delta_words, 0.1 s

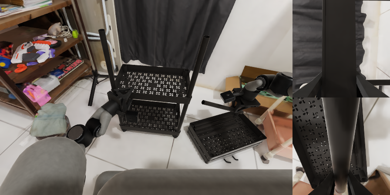R 415 521 426, -7 100 0, -12 -1 99, 17. L -63 416 429, 61 2 79, -1 100 -3, 37. Base. Camera 719, 0 72 70, 100 0 0

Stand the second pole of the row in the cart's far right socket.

R left 20 up 45 away 16 tipnear 1 cw 4 tipleft 9 close 17 L tipaway 0 close 37 B500500500
